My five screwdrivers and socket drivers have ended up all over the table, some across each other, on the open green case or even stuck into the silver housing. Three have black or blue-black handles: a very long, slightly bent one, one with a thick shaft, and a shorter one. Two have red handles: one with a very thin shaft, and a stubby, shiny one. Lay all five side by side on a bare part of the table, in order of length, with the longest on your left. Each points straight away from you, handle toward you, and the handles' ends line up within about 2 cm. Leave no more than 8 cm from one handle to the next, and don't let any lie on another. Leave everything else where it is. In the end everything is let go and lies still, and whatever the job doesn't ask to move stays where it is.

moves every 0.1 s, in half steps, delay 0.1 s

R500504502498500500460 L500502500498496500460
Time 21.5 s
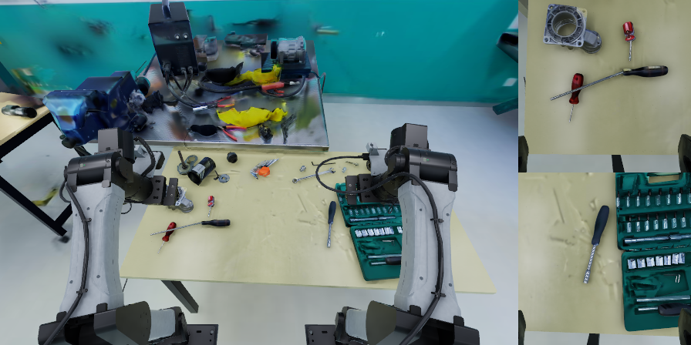C547 R566630350500589546600502496098 L428631351500587549600502495098

R500508504498502500460 L502506502498490500460
R500524514494504501473 L507520507492476499473
R499540522490508501493 L513532511488464499493
R500556534486510500500 L516550518486452498500
R497564541486510500500 L517562524486442498500
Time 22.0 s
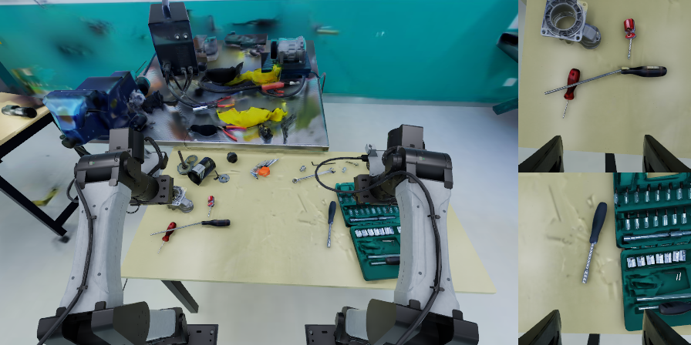C547 R566634351501590543600502494053 L431634351497589545600501504053

R499566542488512499500 L515568528488438497500
R501564544490514499500 L514566531490436499500
R501562544490514501500 L514566531490434497500
R499562546490514501500 L516564530492434497500
R499564544488512501500 L518566530492434497500
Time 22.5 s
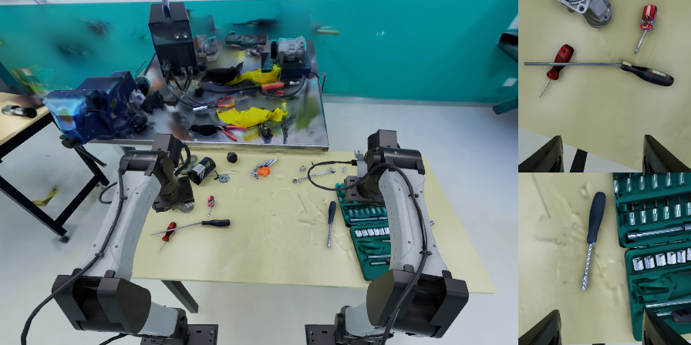C547 R566648359502594534599502488053 L437648355487594531594502535053

R497564543488512501500 L519568528491434495500
R497566543488512499500 L519568526491436495500
R497566541488512499500 L521570524491436493500
R497568541488512501500 L523570522491438493500
R496568539486512502500 L525570521491438493500
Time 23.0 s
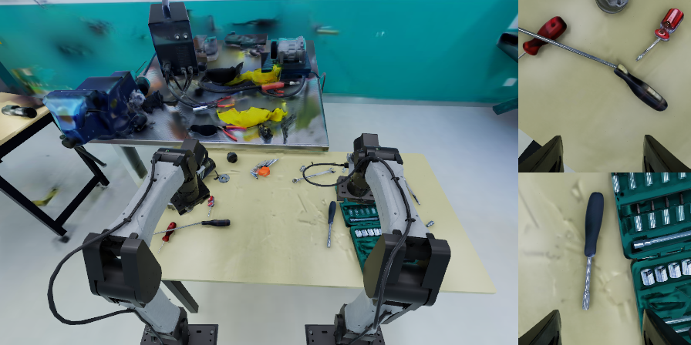C547 R566661367503597525598501481053 L443661360482597518575502567053

R496568539486512502500 L527572521491438491500
R494568537486512502500 L530572519491438489500
R495562541488512501500 L533570520492440487500
R495556543490512501500 L534568518494440487500
R496532535494508501500 L528546513497456488500
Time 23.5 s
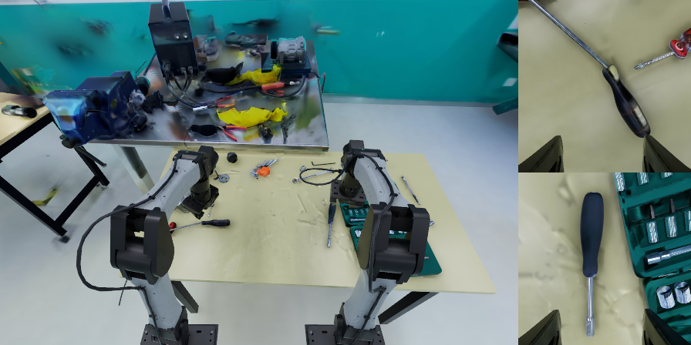C547 R565676374503599514597501474053 L448675365484598506546502589053

R495530529494508501500 L525542509497460490500
R497526525494508501500 L523540507495464491500
R495530527494506501500 L523544505493466491500
R494526519494504501500 L520538500493474493500
R494522515494504501500 L518528498493476493500
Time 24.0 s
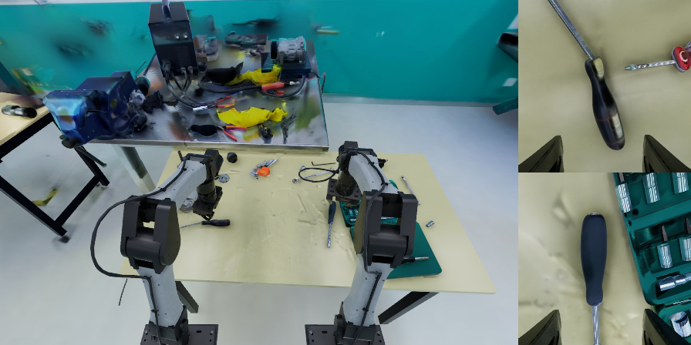C547 R566683379503599510595501469053 L452683369489599503524500597053

R493516513494504501500 L516522496495478495500
R495516513494504501500 L511526493493478495500
R495518511494504501500 L511526493491480495500
R493518509492502501500 L511526489491482495500
R493514509494502501500 L509526489489484495500
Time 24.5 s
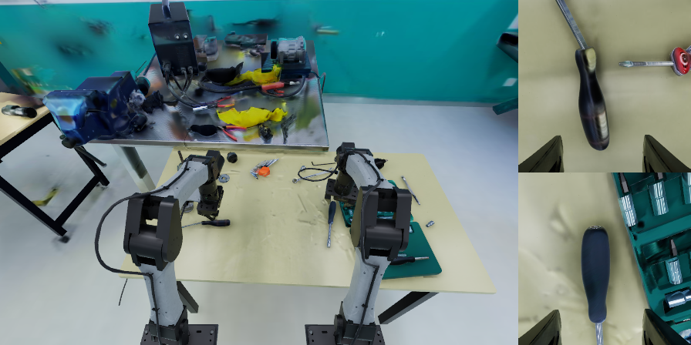C547 R566687382502600508594500467053 L454686371493600504511497599053

R493512507494502501500 L507524487490484497500
R492512503492502501500 L507522487490484497500
R494508503494502501500 L504518485490488497500
R494506499494502501500 L502516486492492499500
R493504493494500501500 L500514484490496499500
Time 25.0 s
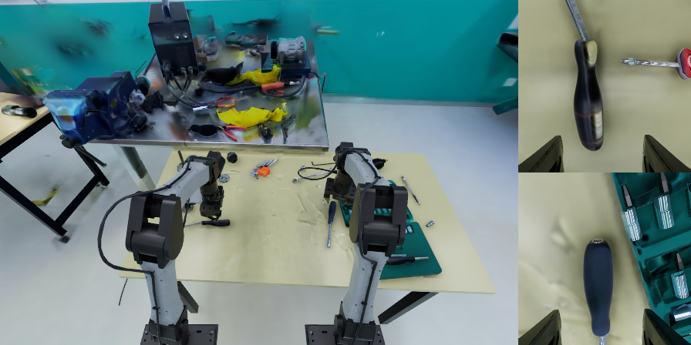C547 R566689384502600508594501466053 L456688372496600503503497600053

R493504493494500501500 L498514484490498501500
R493504493494500501500 L498514482490498501500
R493504493494500501500 L498514482490498501500
R493504493494500501500 L498512482490498501500
R495502495 L498508484492500501500
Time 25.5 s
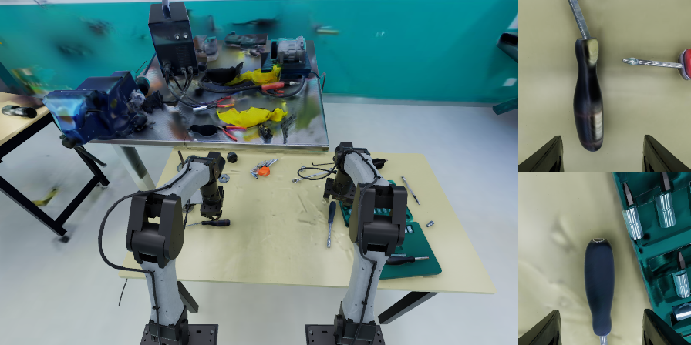C547 R565689384502600507594500465053 L456689372496600502502498600053

R498502496 L499504488494500501500
L499502492
hold
hold
hold
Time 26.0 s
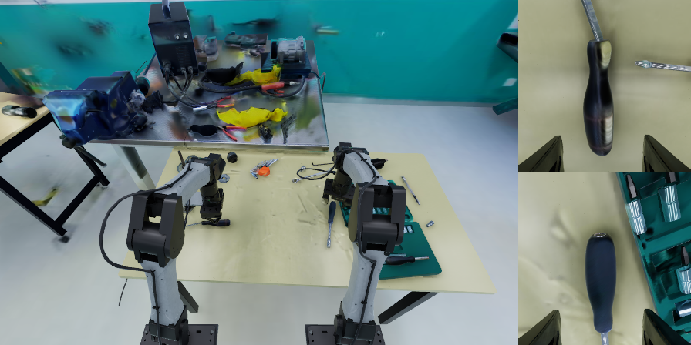C547 R565689383502600505594500465053 L456689370496600499501501600053

hold
L502504500500502502500
L504510498
L507530495501504506500
L510542497501504508500
L511540505505504507500
L504534514507504507500
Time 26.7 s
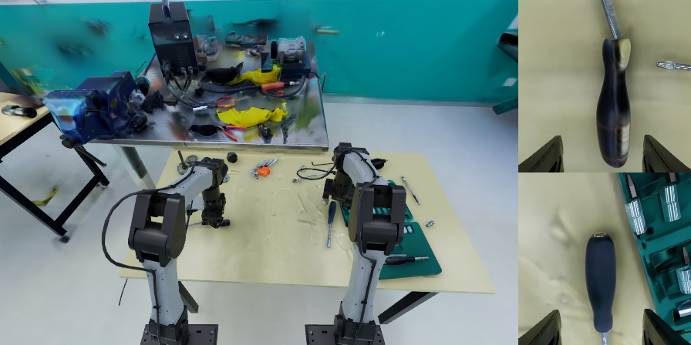C547 R565689383502600505594500465053 L457694367494600495503505600053

L498526518509502505500
L496522519509500505500
L496520517509500505500
L496520515508500503500
L496516515508502503500
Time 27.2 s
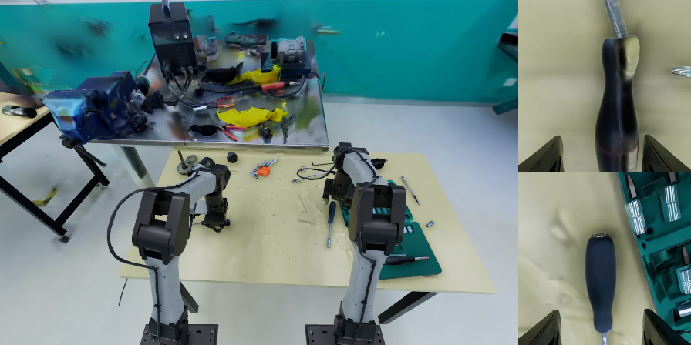C547 R565689383502600505594500465053 L457700367493600496503505600053

L496514517508502503500
L496514517506502503500
L496512515506502503500
L495508513506502503500
L495504511506502503500
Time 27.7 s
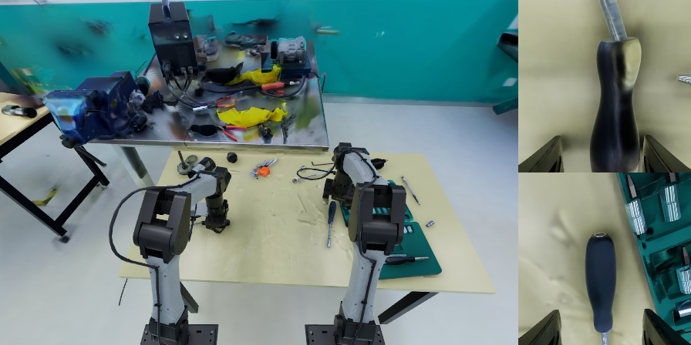C547 R565689383502600505594500465053 L457703367493600496503504600053

L495504511506502503500
L495504511504502504500
L495504511504502504500
L495504511506502503500
L495504511506502503500
L495504511506502503500
L495504511504502504460
L495504511504502504460
L495504507502502504467
L495502505502500504474
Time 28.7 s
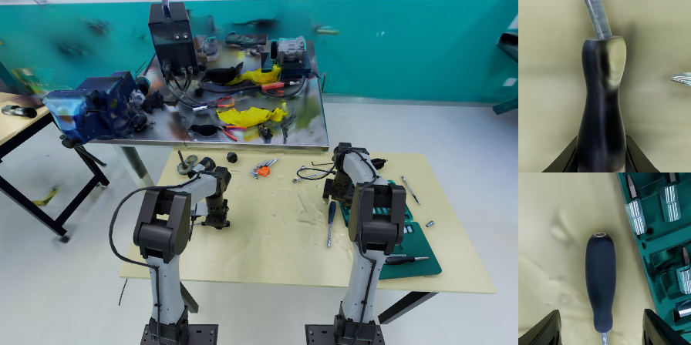C547 R565689383502600505594500465053 L458703368493600498503502600026

L495502505502500504474
L495502505502502504474
L495504505
L495502505
L495486505
L495470505
L495442505502506504490
L496412504502510504490
L497412510506512503490
L501402508508524501490
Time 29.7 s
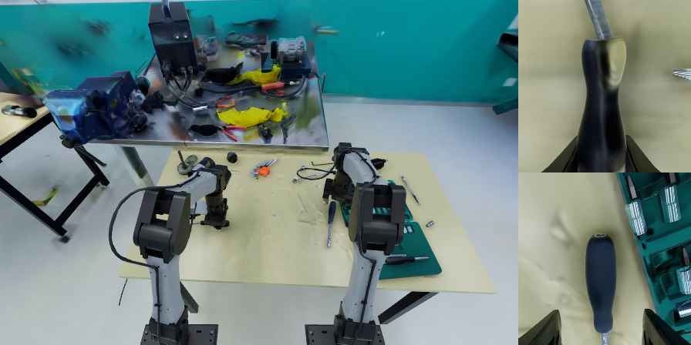C547 R565689383502600505594500465053 L457699367493600495505505600027

L504394498508538499490
L513394492508550499490
L525396487510556497490
L535416476508560497490
L541432469508560497490
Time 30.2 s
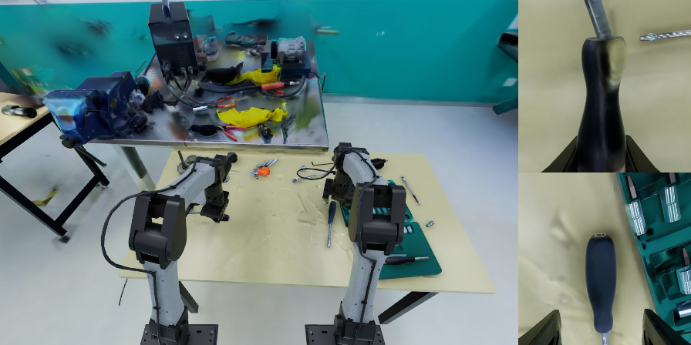C547 R565689383502600505594500465053 L459687366493600497526505596027

L546450466507560495490
L548464462507560493490
L549476456505560493490
L552482460505560493490
L556484465509560491490
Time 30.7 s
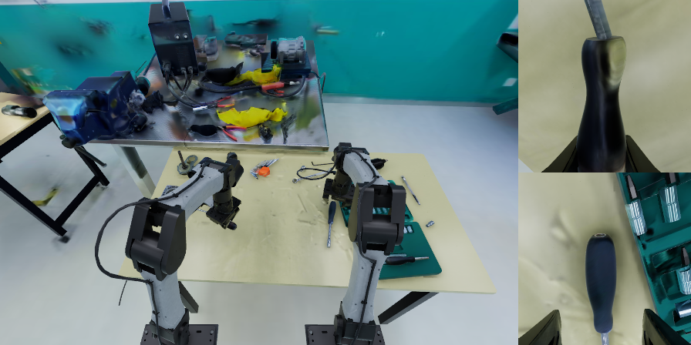C547 R565689383502600505594500465053 L467684357493600496559507581027

L559484469511558491490
L557484469511558489490
L559484473511558489490
L559484473511558489490
L559486473509558489490
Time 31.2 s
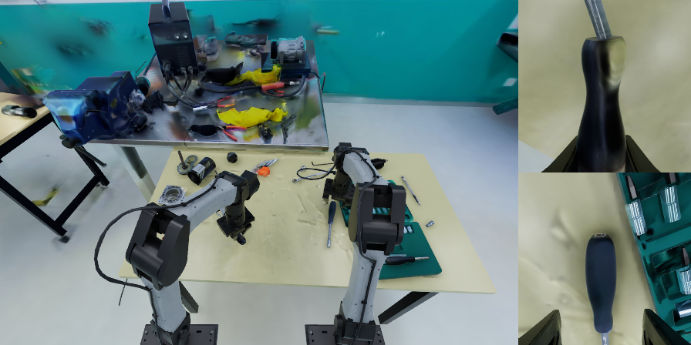C547 R565689383502600505594500465053 L477687348494600496583508555027

L559488471509558489490
L559490471509556489490
L555496473509556487490
L554500478509558487490
R500504498 L547508485509558487490
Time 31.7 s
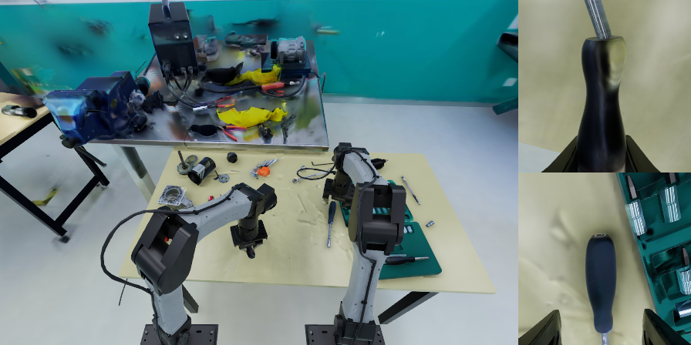C547 R565689383502600505594500465053 L486691339494600495597507523027

R498508498 L543512491507558487490
R496528498 L536520498507554487490
R496544496 L531524504507550489490
R495548491 L523522507505538491490
R497548492 L521520510505528491490
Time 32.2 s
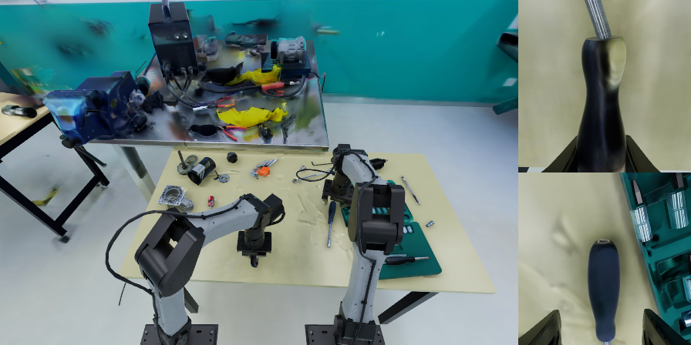C547 R564692384502600506594500466053 L490696335495600496600504492027

R500540496 L520514512505518491490
R500534498 L520510512507512491490
R500532496 L520508512505510491490
R500530496 L517508510505508493490
R499528494 L517504510505508493490
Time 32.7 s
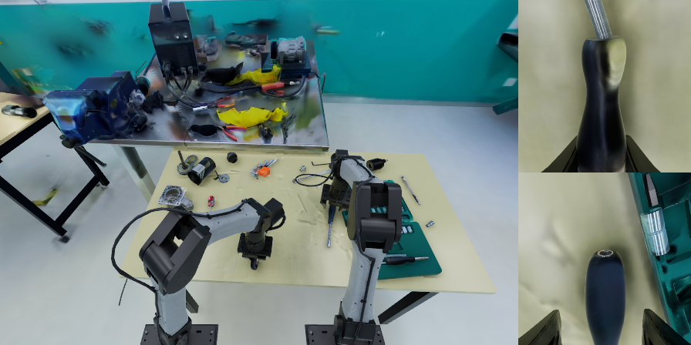C547 R564698384502600506594500466053 L490701336496600497599504484027

R499528492 L517504510505506493490
R499528490 L517504508505506493490
R499524490 L517502508505504493490
R499520490 L515500508505504493490
R499514490 L515498508505504493490
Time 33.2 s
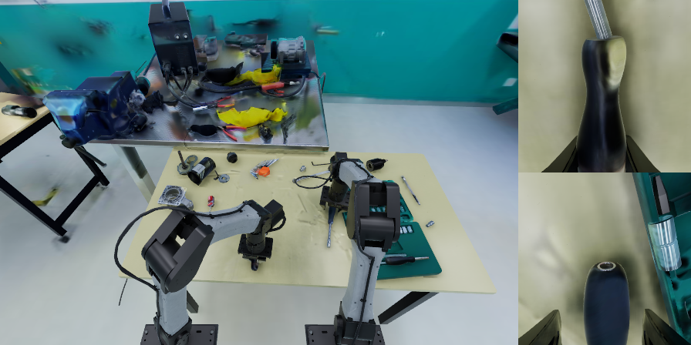C547 R564701385502600506594500466053 L491702336496600497598504483027

R499512488 L515498508505504493490
R498512486 L515496508505504493490
R498512486 L515496508503504494490
R499510488 L513496507503504494490
R499504494 L513496507504504496490
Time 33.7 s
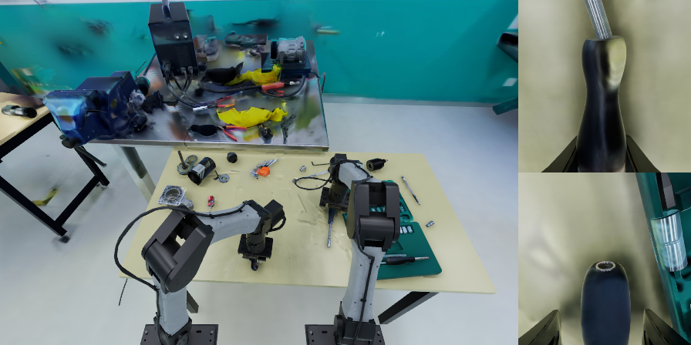C547 R564702384502600505594500465053 L491703336496600497598503483027

L509496505
L504496502
L500496502
L500496502
L500496500
hold
L500496500
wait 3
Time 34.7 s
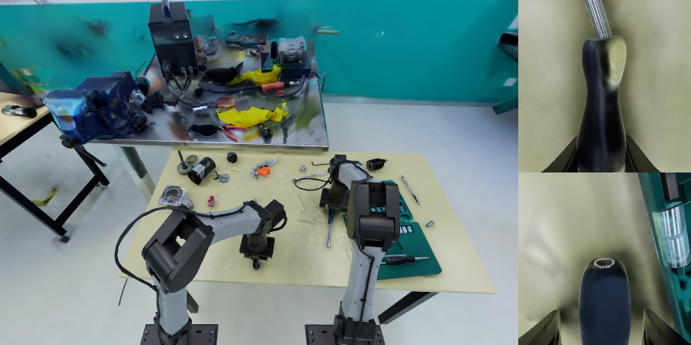C547 R564703383502600505594500465053 L492703337498600499598502481027

L500496502
L502496504
L502496504
L502498504
hold
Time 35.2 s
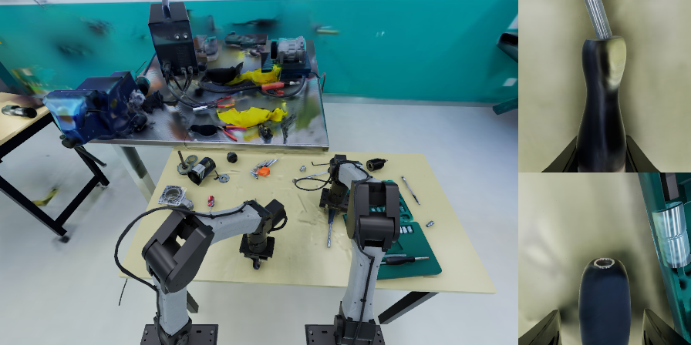C547 R564703383502600505594500465053 L492702337498600499598502481027

hold
hold
R500500500500498500460 L500500500500500500518
R502500500500498500460 L500500500500500500518
R502500500500498500467 L500500500500500500516
R500500500500500500475
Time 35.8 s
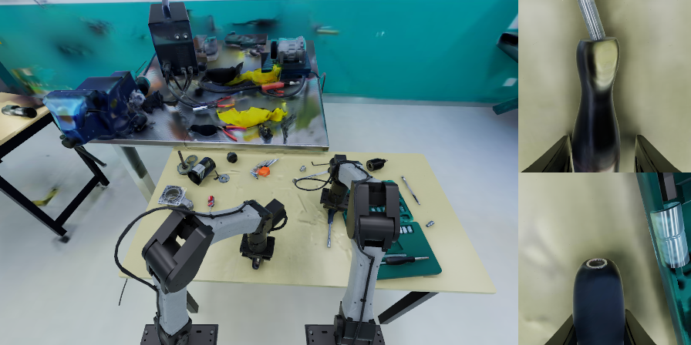C547 R564703383502600505594499465026 L492702337498600499598502481043

R500500500500500500475
R500500500500500500475
L500492500
L500484502
R500494500 L502466504
R500488500 L505454505
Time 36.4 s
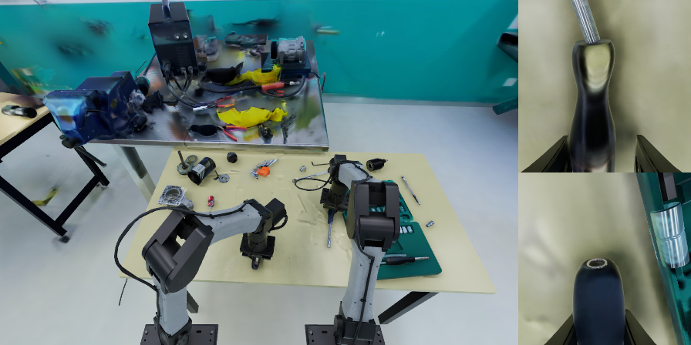C547 R564703383502600505594499465026 L493701337498600499598502481043

R500478500 L502448504
R500468500 L500448502
R500462500500506500490 L486454502
R498456502502512500490 L476458503
R497456506504526500490 L453466510500502500500
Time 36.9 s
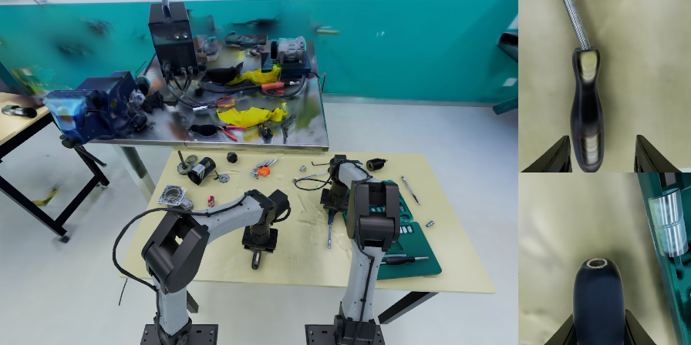C547 R564702382502600502594499465026 L494693339498600499598502481043

R495458505506540499490 L436472518
R490460501506552499490 L422480521
R488460497506558499490 L416490518502506500500
R485460494506562499490 L413500510500508502500
R482458488508564499490 L415502512500510502500
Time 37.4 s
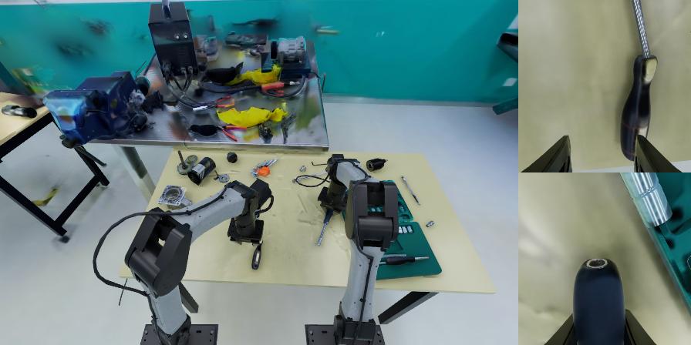C547 R562702381502600500583499444026 L483689344500600500598500483043

R482458482508564497490 L419502515502510502500
R482458482508566497490 L419502517502510502500
R482460488508566497490 L420502519504510502500
R484464488508566497490 L418502522504510502500
R491470489506566497490 L418502522504510502500
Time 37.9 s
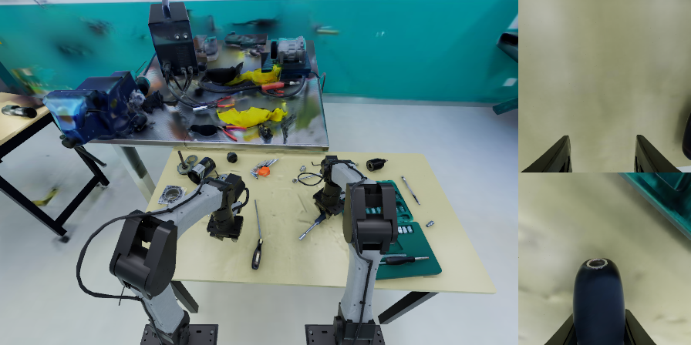C547 R558700377503600499557498418026 L467689348500600500598500482043

R495474491506566497490 L418502520504510502500
R500480496508558497490 L420504519504510502500
R502488498508550497490 L420502519504512504500
R502496502507534495490 L420502519504512504500
R503498510509522495490 L420502521504512504500
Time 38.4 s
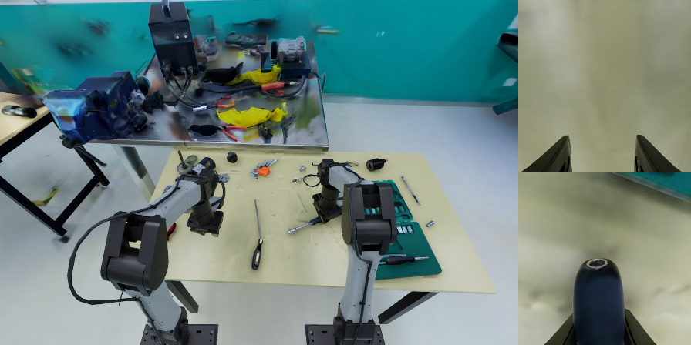C547 R556702374503600496528496404026 L451689353501600501598500481043

R503496512510512497490 L420502523504510502500
R503498512510508497490 L421502527506510501500
R505498511508504497490 L421504531506510501500
R503498512508504497490 L423506533504510502500
R505498509506504497490 L423508533502512502500
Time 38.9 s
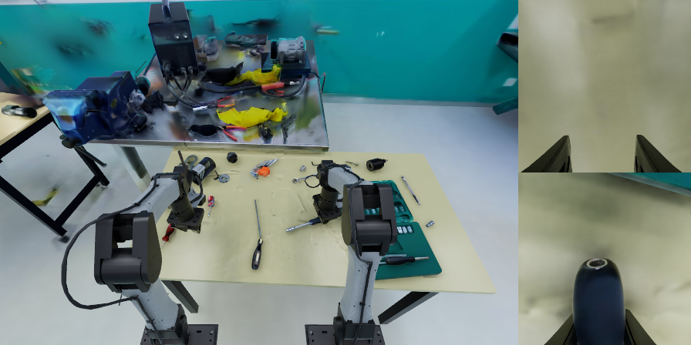C547 R556703373503600498522497403026 L435688357501600503598500480043

R505498509506504497490 L423508533502512502500
R505498507506502497490 L427508529502510502500
R505498507506502497490 L436508524502510502500
R505498507 L448506518502508502500
R505498507 L465506512500508502500
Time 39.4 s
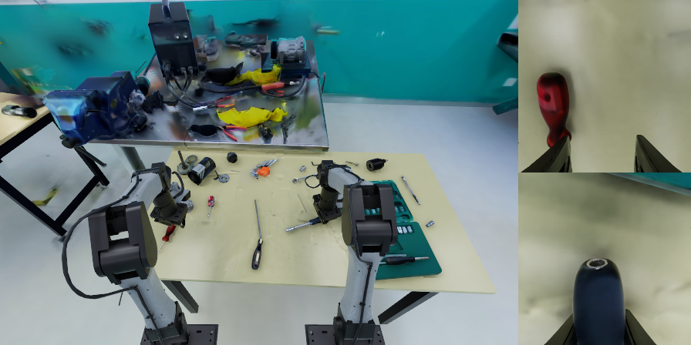C547 R556703373503600498522498402026 L421689362500600505598501478043

R505498505 L471506511500506502500
R503498506 L473508511
R502498504 L471510509
R502498502 L469508510
R502498502 L473508507
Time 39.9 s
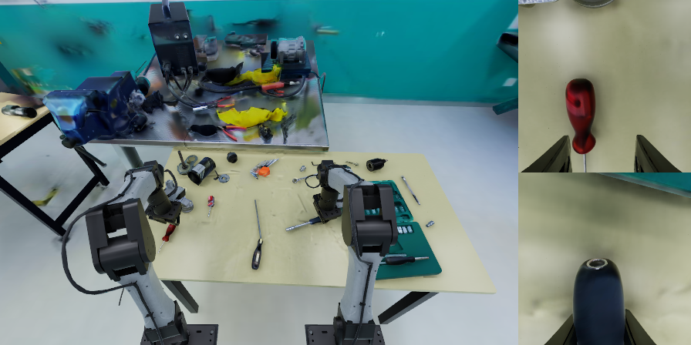C547 R556703374504600500521499402026 L416689364500600506597501476043

R502498502 L475508507
L476508505
L478508505500504500500
L482508504
L488510501
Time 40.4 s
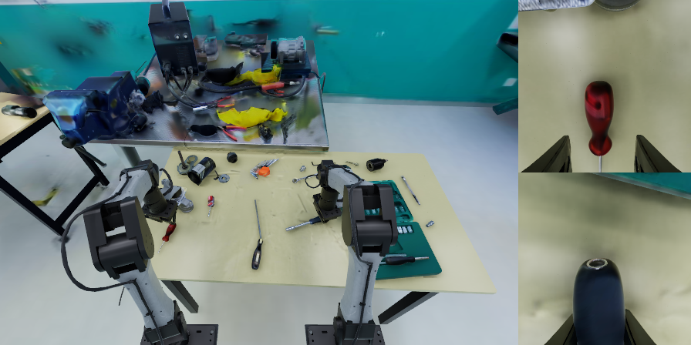C547 R557703374504600500521499402026 L413688366500600507597502475043

L492508503
L494510503
L494510503
L494508503
L494508501
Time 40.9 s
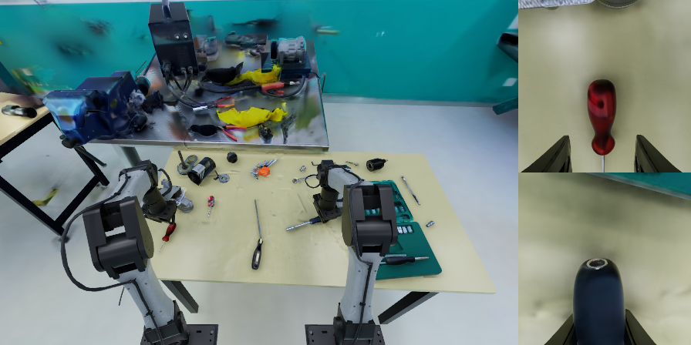C547 R557703374504600500521499402026 L412689366500600506597502474043

L496504500
hold
hold
hold
R500498498498500500531
R498498498498500500531
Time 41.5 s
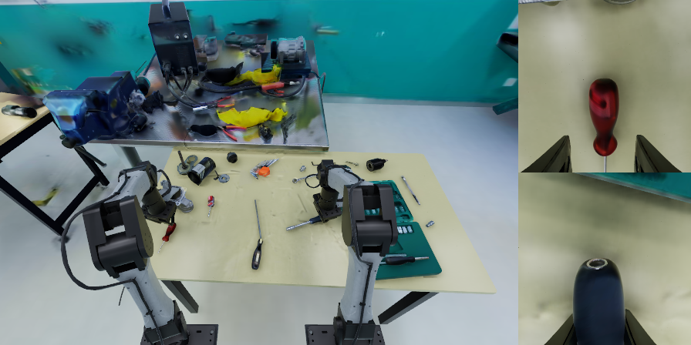C547 R557703375505600501521500402028 L412690365500600505597501474043

R498498498498500500526
hold
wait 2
R500486498
R500474500
R498450500500498502500
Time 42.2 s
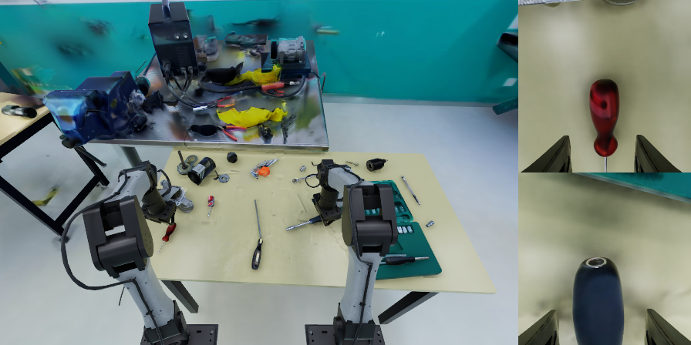C547 R557702375505600501521500402056 L412690365500600506597501474043

R498432498498494502500
R498438496498484504500
R498448496497476508500
R497470490495476509500
R495486491495478509500
